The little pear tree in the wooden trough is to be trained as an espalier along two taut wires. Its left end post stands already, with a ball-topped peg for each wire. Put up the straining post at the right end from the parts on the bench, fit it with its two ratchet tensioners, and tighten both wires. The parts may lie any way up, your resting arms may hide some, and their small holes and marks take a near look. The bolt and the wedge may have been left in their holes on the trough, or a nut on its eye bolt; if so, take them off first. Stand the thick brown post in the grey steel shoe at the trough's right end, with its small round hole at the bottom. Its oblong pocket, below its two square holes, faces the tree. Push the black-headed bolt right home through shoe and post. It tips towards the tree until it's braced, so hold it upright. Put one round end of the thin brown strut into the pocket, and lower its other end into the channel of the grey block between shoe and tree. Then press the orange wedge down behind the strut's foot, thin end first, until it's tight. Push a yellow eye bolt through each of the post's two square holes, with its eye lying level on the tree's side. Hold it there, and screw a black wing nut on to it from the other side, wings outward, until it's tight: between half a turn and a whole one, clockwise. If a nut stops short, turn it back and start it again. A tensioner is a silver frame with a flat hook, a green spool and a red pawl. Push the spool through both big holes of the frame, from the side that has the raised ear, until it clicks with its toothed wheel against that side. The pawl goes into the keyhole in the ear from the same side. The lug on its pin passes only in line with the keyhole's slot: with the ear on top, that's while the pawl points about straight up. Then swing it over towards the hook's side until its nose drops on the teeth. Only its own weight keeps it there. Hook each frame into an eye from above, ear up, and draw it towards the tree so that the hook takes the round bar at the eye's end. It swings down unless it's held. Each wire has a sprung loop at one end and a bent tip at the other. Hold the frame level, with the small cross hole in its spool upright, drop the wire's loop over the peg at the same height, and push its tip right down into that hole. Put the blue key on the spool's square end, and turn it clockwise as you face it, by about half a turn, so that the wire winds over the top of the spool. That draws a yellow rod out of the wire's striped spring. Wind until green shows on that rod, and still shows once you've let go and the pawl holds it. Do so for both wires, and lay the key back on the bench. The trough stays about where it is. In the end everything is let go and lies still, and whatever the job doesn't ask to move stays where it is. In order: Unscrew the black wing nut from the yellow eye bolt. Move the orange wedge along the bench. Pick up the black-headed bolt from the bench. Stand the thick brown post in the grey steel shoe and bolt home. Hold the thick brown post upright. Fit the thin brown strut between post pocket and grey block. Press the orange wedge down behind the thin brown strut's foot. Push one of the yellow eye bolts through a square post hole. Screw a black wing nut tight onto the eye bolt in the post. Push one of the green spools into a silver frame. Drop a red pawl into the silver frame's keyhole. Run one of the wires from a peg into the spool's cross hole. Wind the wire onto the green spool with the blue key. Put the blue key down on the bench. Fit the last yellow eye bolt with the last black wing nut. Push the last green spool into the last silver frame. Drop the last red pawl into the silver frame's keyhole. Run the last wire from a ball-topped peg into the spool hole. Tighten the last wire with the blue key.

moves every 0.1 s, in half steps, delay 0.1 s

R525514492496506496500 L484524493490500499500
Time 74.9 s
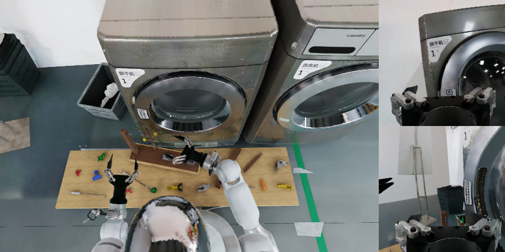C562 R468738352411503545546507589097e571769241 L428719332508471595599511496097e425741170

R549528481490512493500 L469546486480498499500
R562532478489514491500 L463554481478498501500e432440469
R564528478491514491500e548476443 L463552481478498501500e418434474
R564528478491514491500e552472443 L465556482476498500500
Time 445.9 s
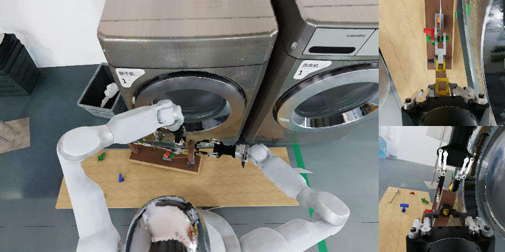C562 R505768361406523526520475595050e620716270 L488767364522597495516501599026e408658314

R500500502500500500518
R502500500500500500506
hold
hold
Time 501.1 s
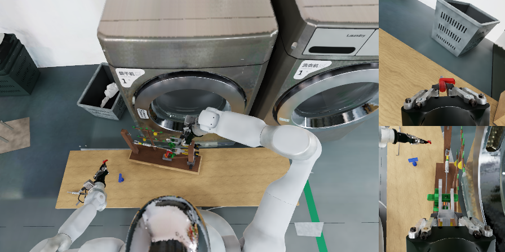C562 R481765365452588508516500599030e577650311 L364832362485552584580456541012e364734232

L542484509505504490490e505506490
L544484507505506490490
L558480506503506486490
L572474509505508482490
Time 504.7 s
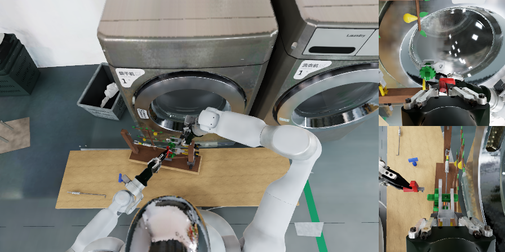C562 R481765365452588508516500599030e577650311 L467754351562496578496400498012e372742219

L501498514
L501498514
L499498514
L499500514
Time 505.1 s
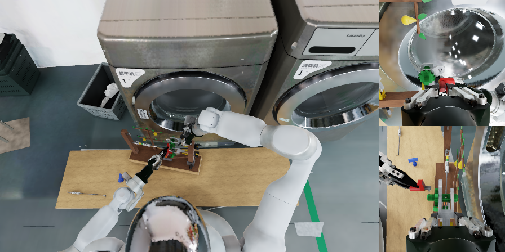C562 R481765365452588508516500599030e577650311 L468754354562496578496400498012e372743221

L499502510
L500502504
hold
hold
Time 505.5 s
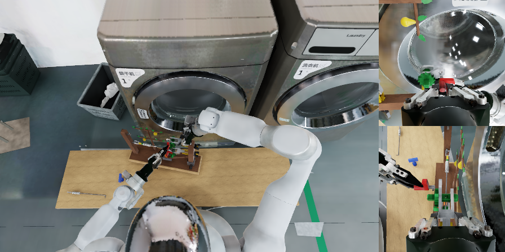C562 R481765365452588508516500599030e577650311 L468754355562496578496400499012e373744221

hold
L494500500498490500490
L490500499498482500490
L498496496500486500490
L498496498500490500490
L500498498500494500490
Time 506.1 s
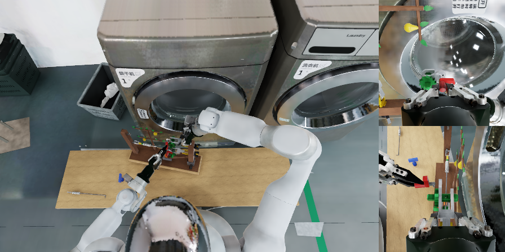C562 R481765365452588508516500599030e577650311 L466754356553497585496400499012e375745219

L502498496
hold
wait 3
L500500502498498502490
L500500506498496502490
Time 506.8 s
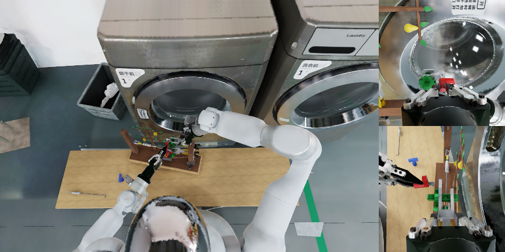C562 R481765365452588508516500599030e577650311 L466754355552498585496400500012e376746218

L502498506
L502500506498496500490
L502502506
L504498504
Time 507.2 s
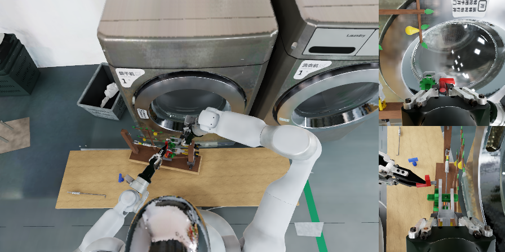C562 R481765365452588508516500599030e577650311 L466754357550499586497400501012e377747218

L502500506
L501502508
L501504508
L502504506
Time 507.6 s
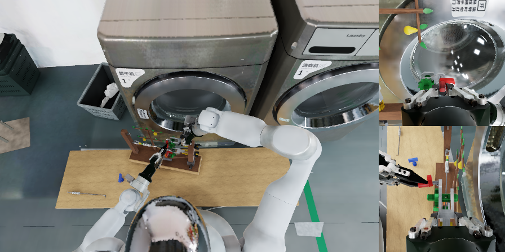C562 R482765365452588508516500599030e577650311 L467754358550499587497400500012e377748219

L502502506
L499502508
L499502508
R498500496 L499502510
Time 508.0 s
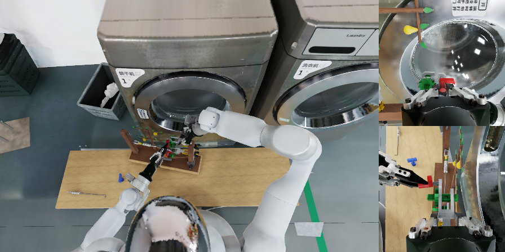C562 R482764366453588509517499599030e577650311 L467754358550499586497400500012e378748220

R498500494 L500500500
R497500492 L500500500
R497500492
R498500496
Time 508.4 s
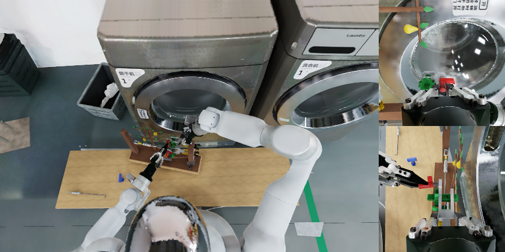C562 R482765365452588508516500599030e577650311 L467754358550499586497400501012e378748220

L498500504
R502500504 L498500504
R502500504
R502500504
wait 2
L500500502
L500500506
L500500506
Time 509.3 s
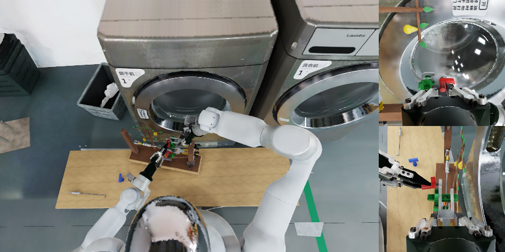C562 R481764365452588508516500599030e577650311 L467754359550499587497400501012e378749220

L500500506
L499502508
L499502508
R498502494 L499502508
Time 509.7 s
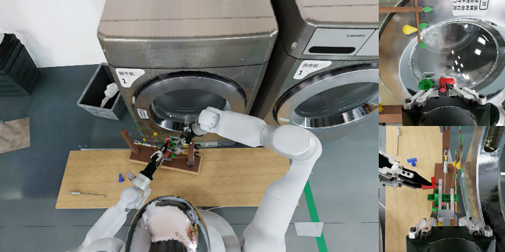C562 R482764366452588509517499599030e577650311 L468754360550499586497400501012e379749221

R498502494 L499500508
R497500492 L500500500
R497500490 L500500500
R497500490
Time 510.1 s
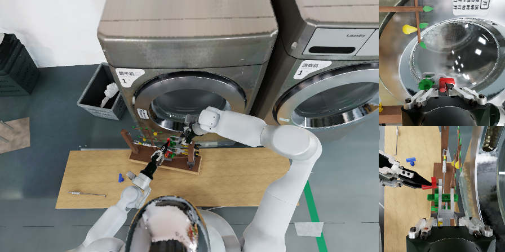C562 R482764366453588509517499599030e577650311 L468754361550499586497400501012e379750222

R497500492
R497500492
R497500492 L500500504
R497500492 L500500504
R495500492 L500500506
R495500492 L499500508
R495500490 L499500508
R493502487 L499500508
R493502485 L497500508
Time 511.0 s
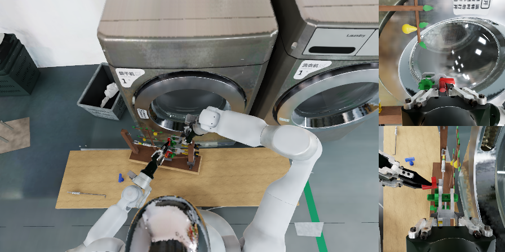C562 R483764367453588510518498598030e578650311 L469754361550499586497400501012e379750222

R493500485 L498500506
R491500483 L498500506
R491502483 L498500504
R491502483 L500500500
R491502483
R491502483 L500500498
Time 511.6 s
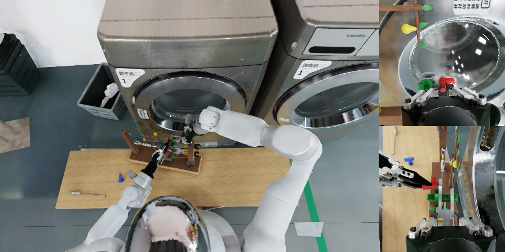C562 R483764367453588510518498598030e578650311 L469754362550499586497400501012e380751223

R491502483
R491502483
R491502485
R491500485
R491500485 L498500494
R491502485 L499502488
R491500487 L499504486498500500490
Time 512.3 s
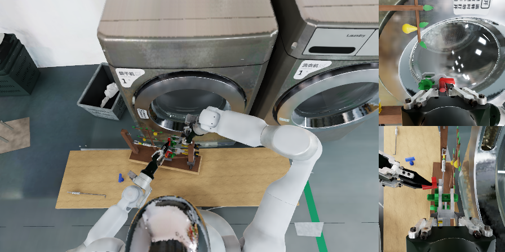C562 R483764366453588509517499598030e578650311 L469754361550499587497400501012e380750222

R493500491 L499502490
R494498496 L500500494498506500490
R496498500 L500500496498510500490
R496498500 L500500498498512500490
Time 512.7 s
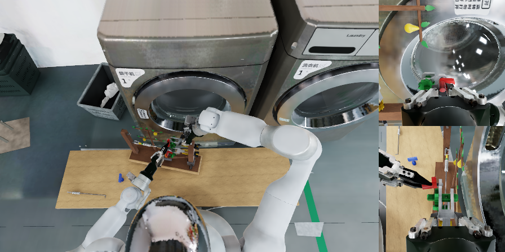C562 R482765364453588508516500599030e577650311 L468754360552500585497400502012e378748221

R498498504 L502500498500514500490
R500498506 L502500496500514500490
R502498504 L502502496498514500490
R502498504 L504502496500508500490
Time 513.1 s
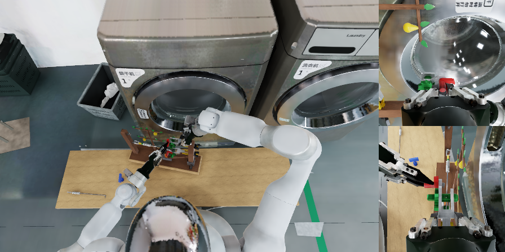C562 R481765364452588507516500599030e577650311 L467754360559500580497400503012e375746223

R502498504 L504502496
R502500504 L506502494
L506502494
L506502494
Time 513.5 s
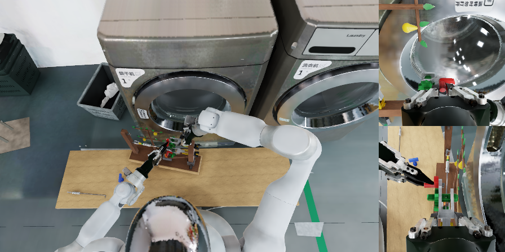C562 R481765364452588508516500599030e577650311 L467754360560500580497400502012e374745224

L504502494
L504502496
L504502496
L504502496
L504502496
L502502498
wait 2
L498496502
L494494506500500502490
L489492509502498504490
L489492509
L491492511
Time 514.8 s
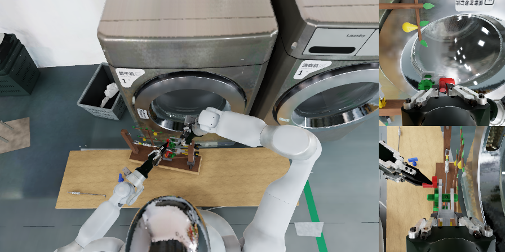C562 R482765365452588508516500599030e577650311 L467754360561501580498400503012e373745224

L491492511
L491492513
L493492514504498500490
L493492514
